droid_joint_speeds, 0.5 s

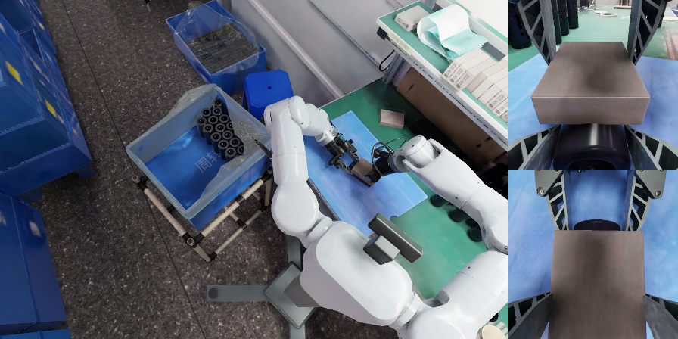R joints 16 -85 -30 -77 77 38 36, 412 137 72, -1 35 -94, 100 6 1, 62. L joints 169 42 -112 -72 -93 -44 -60, 408 186 31, 5 -91 -41, -100 -6 -1, 51. Camera -231 110 1055, 31 31 -90, 71 -71 0

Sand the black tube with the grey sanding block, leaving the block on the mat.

[0.04, 0.14, -0.04, -0.12, -0.04, -0.05, 0.02, 0.73, 0.00, 0.00, 0.00, 0.00, 0.00, 0.00, 0.00, 0.86]
